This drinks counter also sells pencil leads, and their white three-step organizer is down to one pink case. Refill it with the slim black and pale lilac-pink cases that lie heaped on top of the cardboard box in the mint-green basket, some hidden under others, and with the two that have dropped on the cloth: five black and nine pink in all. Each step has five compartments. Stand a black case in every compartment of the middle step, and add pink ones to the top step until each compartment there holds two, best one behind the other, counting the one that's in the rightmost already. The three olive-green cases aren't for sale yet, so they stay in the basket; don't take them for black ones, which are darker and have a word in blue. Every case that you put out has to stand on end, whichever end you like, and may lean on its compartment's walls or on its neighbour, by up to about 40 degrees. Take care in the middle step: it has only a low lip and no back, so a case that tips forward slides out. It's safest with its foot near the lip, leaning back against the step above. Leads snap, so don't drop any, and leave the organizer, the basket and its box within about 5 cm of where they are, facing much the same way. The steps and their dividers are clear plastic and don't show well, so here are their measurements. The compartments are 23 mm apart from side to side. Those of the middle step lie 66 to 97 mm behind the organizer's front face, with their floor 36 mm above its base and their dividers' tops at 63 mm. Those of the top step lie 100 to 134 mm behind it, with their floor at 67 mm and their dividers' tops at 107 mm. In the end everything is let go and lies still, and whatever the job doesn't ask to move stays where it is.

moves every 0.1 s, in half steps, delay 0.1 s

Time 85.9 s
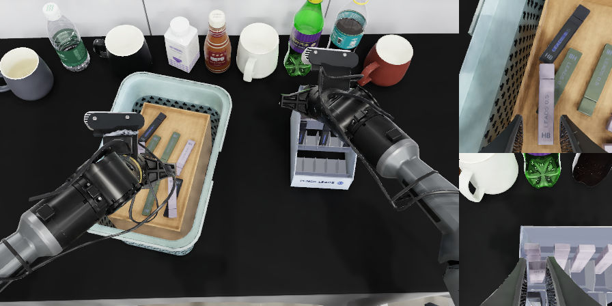C566 R542677357494579561600509498013 L465674322495589545600503506028

R500520502 L504516502
R502508502 L504510502
L504506502
L504504502
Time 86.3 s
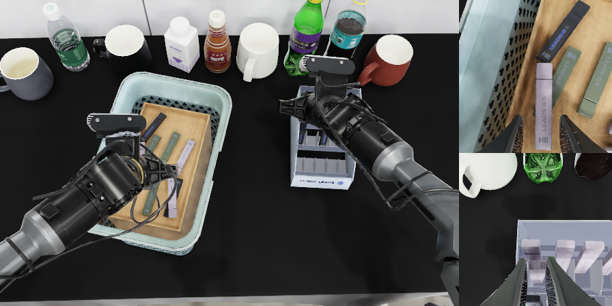C566 R542680357494579561600509498013 L466676322495589545600502506028

L504504502
L504504502
hold
hold
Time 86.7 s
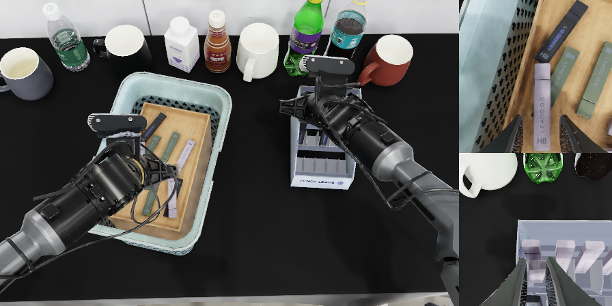C566 R542680357494579561600509498013 L466676322496589545600502505028

hold
hold
hold
R500500498500500500506 L498500500500500500481
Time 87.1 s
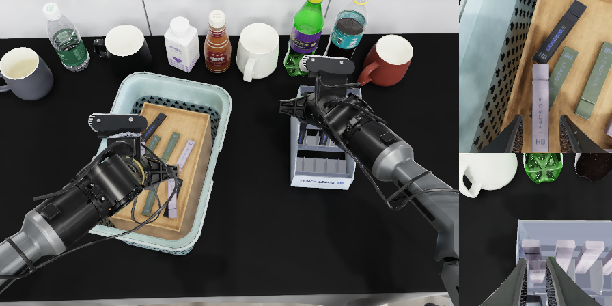C566 R542680357494579561600509498013 L466677322496589545600501505028

R500500498500500500506 L498500500500500500481
L500498500500502500490
R500496500
R500486502 L500484500
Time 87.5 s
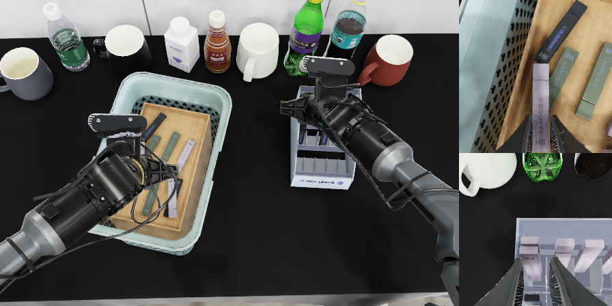C566 R542681357494579561600509498018 L466677322496589545600501505012

R502480504 L500472500
R502464502498504508500 L506456502514516509505
R502452498493508514500 L512446505525530515500
R497434488484514529500 L535436512541546524500
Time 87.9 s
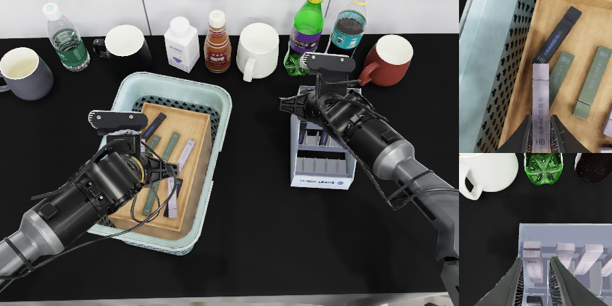C566 R542679358493579561600510498018 L466675323497589546600502503012

R491422476480520541500 L557428521549558527500
R478404463475524551500 L583428530553564529500
R466396456473524555500 L600428537555566529500
R457392450471524559527 L614432540556566531500
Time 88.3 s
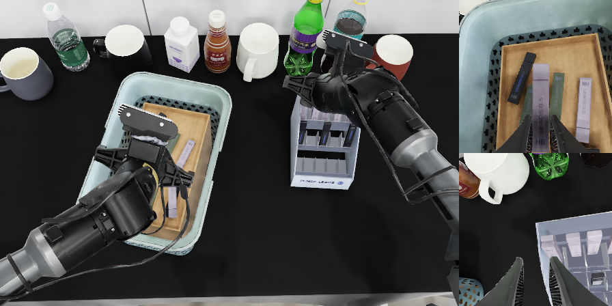C566 R540666355482583553594531484018 L476664326503574568594521473012

R451392447469526558527 L624434543556568531500
R447402447469526558514 L622436540555566529500
R443410447469526558500 L616440536555566529500
R444434453471526557500 L595450527547558524500
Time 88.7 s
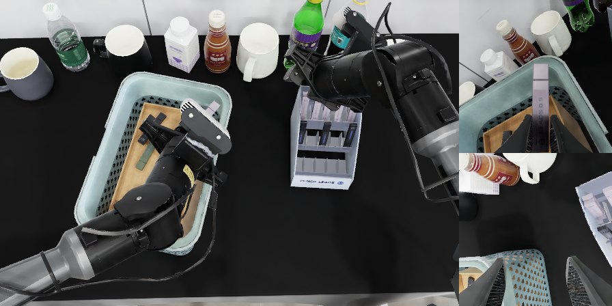C566 R533652350466582546579551466044 L492658332517556581577544453012

R448452459473524553500 L575456518541552520500
R450476467480516541500 L549466513531536514500
R451492471486510529500 L528476509524524509500
R453502478495506518500 L512488505512512507500
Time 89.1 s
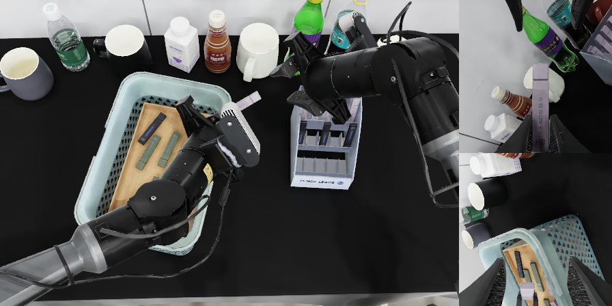C566 R524645343450577540555563446044 L506651336538540583553565445012

R453504480499502510500 L504494502506506502500
R463502484502500506500 L502496502
R473500489
R486496493 L500496502
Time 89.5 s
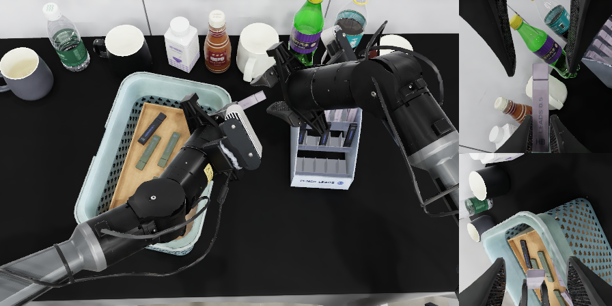C566 R518647341447575539551565443044 L507651336541538583549568445012

R492492496 L498496502
R496492496
R498492496
R498492496
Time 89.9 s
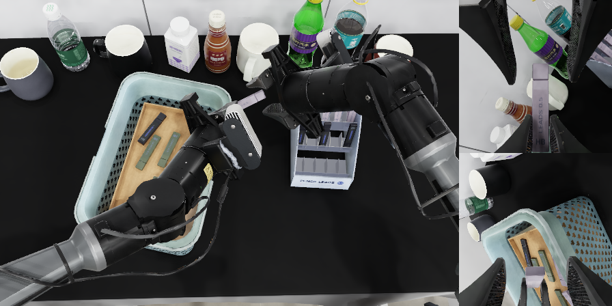C566 R516647340447575539551565443044 L507651337541537583549568446012

R498492496
R498492498
R498494498
R500496498
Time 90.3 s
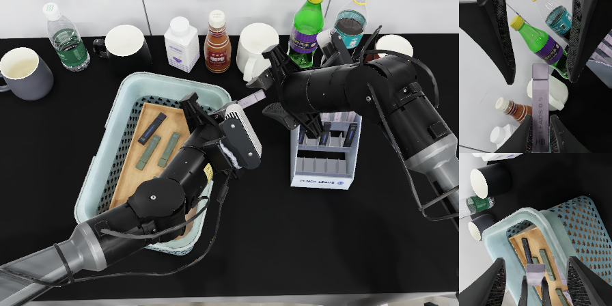C566 R516647340447575539551565444044 L507651337541537583549568446012

hold
hold
hold
hold
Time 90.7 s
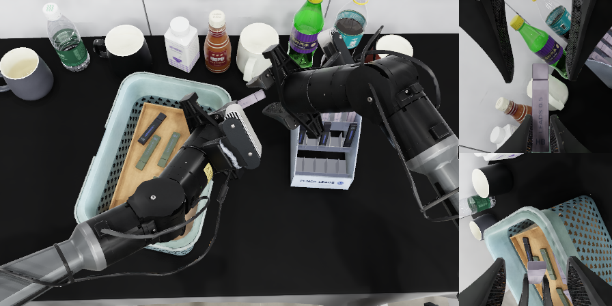C566 R516646340446575540550566444044 L507651337541537583549568446012

R500502500500500500465
R500502500500500500465
R500502502500500500479
hold
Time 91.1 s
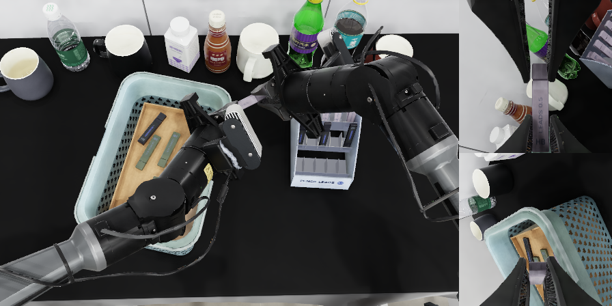C566 R516646340446574540550566444013 L507651337541537583549568445012

hold
hold
R500500500498500500506 L500498500500498500525
L500498498500498500525
R506498502500498494500 L492500496494496498515
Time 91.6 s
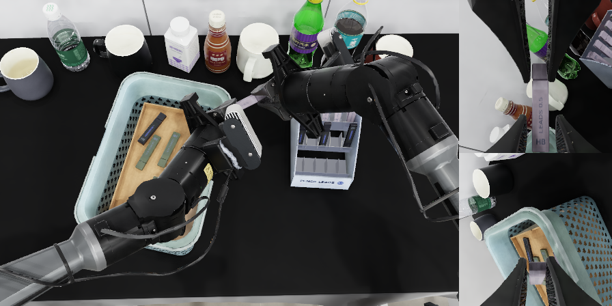C566 R516646340446574540550566444013 L507651337541537583549568445028

R514496505503494488500 L486500491488492495500
R537498514509488472500 L467504474474482491500
R557504523516484457500 L450506461463474486500
R584522538523478441500 L433514446449466481500
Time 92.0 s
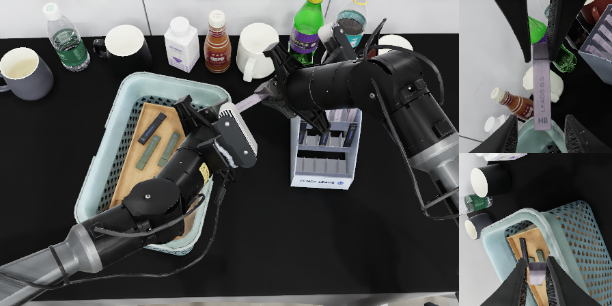C566 R518645340450577540558564450013 L504652335537543582554562443036

R600536549526474431500 L421524438439462479500
R605556558526472425500 L419536436433458478500
R603568559528472423500 L421546438429458476500
R589576557528472425500 L433556448431458476500
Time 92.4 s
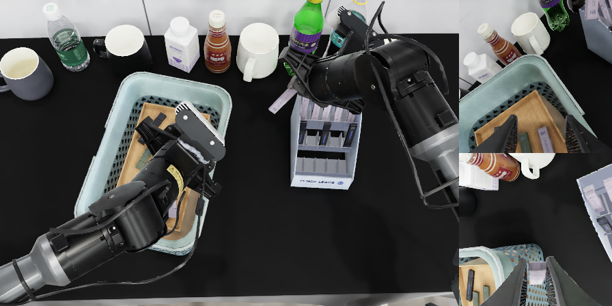C566 R533650347473584546584544469013 L491656326525565572574535442036

R577580556530472427500 L442562457431460476500
R552564547527476437500 L466558470441466479500
R532552538523478445500 L481552479449472481500
R513538529516486465500 L497540490465482486500
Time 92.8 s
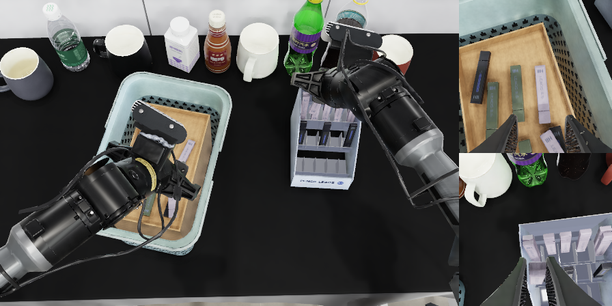C566 R546662354498583556599511487013 L481665320520584550590505456036

R505532522509492482500 L504532494474488491500
R501520516504498494500 L506520496486496495500
R497512510 L506510498492500500500
R500506506 L506504498
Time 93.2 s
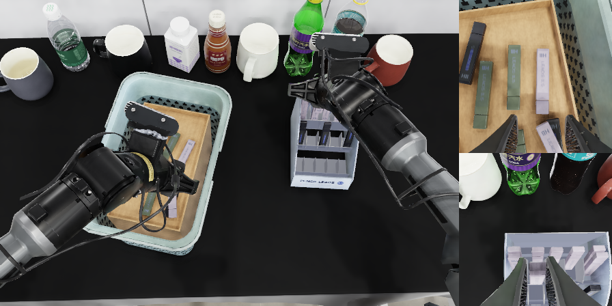C566 R547667357503580560600500494013 L480669319521589542593495463036

R500506504 L506504498
R500506504 L506504498
R500506504 L506504498
R500504504 L504504498
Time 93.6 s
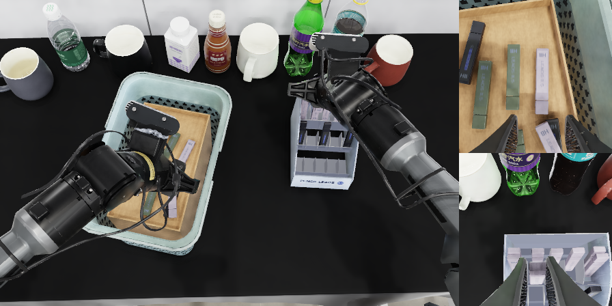C566 R547667357504580560600500494013 L480669319521589541593495463036

R500504502 L502502498
hold
hold
hold
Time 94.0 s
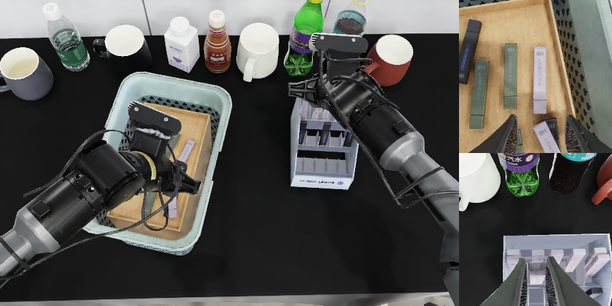C566 R547668358504580560600500493013 L481670319521589540592495462036

hold
R500510502502500500500 L507502512500500502490
R500520502504500498500 L513504527498500506490
R500530502 L518518539497500510494
R500532500 L518530547497500514500
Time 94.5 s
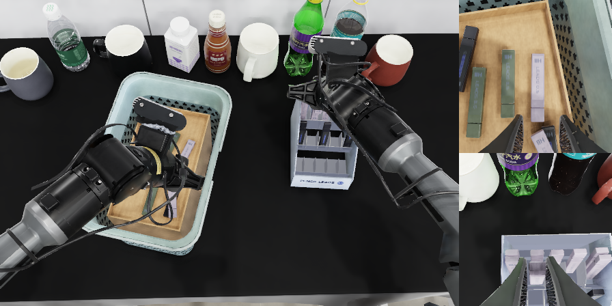C566 R547669358504579561600500493013 L482670321520590539593496462027

R500542500 L510536533497500512500
R498550500 L501536518500500508500
R498546500 L496528508
R498538500 L496524506
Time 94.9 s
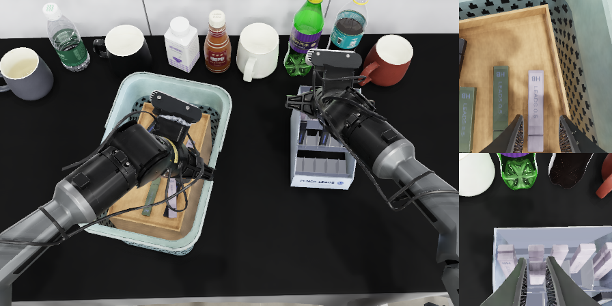C566 R547677357505579561600499493012 L485676325515592536593500462027

R498520500 L498518506
R498508500 L498512506
L498508506
L496506504
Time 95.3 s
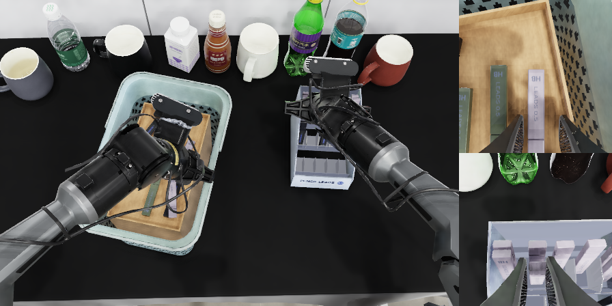C566 R547681357505579562600499493012 L485678326515592536592500462027

L496506504
L496504504
hold
hold
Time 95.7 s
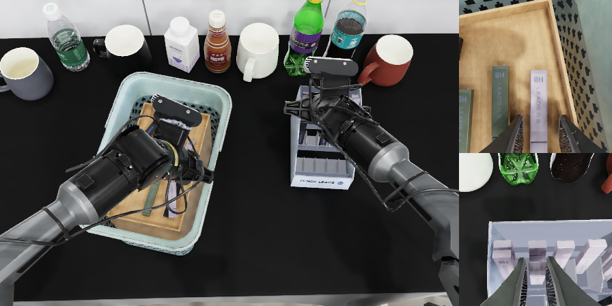C566 R547681357505578562600499493012 L484679326514592537592501462027

hold
hold
R502500500500500500514 L500498500500500500482
R500498500500500500507 L500498500500500500482
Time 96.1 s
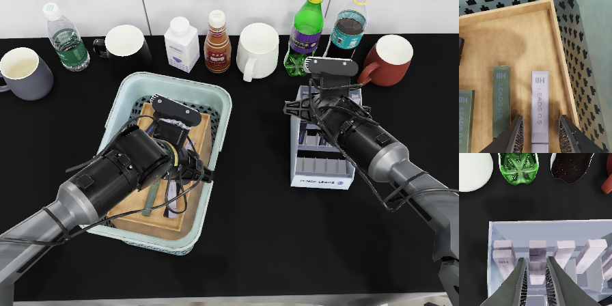C566 R547681357505578562600499493015 L484679326514592537592501462022

L500498500500500500491
R500496500
R502484502 L500484500
R502474504 L500472500
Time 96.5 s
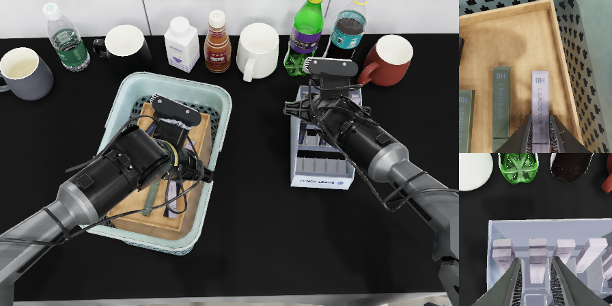C566 R547681357505579562600499493020 L484679326514592537592501462012

R498458502495504514500 L504450502516510505505
R496446496489510525500 L508434502530522510500
R485422481482518543500 L525420511547534516500
R476406469477524557500 L543412518561544519500
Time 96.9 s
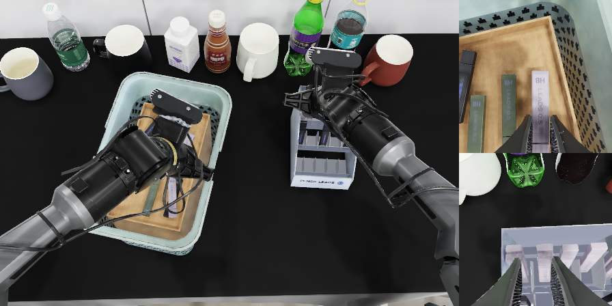C566 R545675358500581559599507490020 L484673327513589544590508458012

R460390456473526565500 L567410530569550522500
R449384449470526567500 L580410534571552520500
R437386445470526569525 L586420535571552522500
R433392442470526569525 L588430533571550522500
